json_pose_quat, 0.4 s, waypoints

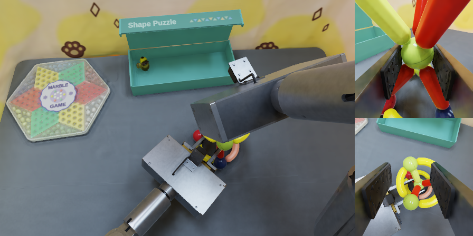R 494 -122 266, 45 20 -87, 39 -92 -1, 42. L 491 -136 86, 73 -65 -19, -67 -74 -1, 33. Camera 285 -43 647, 41 1 -91, 1 -100 -1
{"right": {"position": [0.494, -0.122, 0.266], "rotation": [0.053, -0.948, -0.192, -0.250], "gripper": 0.042}, "left": {"position": [0.491, -0.136, 0.086], "rotation": [0.223, 0.719, -0.280, 0.596], "gripper": 0.033}}

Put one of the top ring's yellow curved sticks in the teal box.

{"right": {"position": [0.479, -0.098, 0.160], "rotation": [0.053, -0.946, -0.193, -0.254], "gripper": 0.041}, "left": {"gripper": 0.026}}
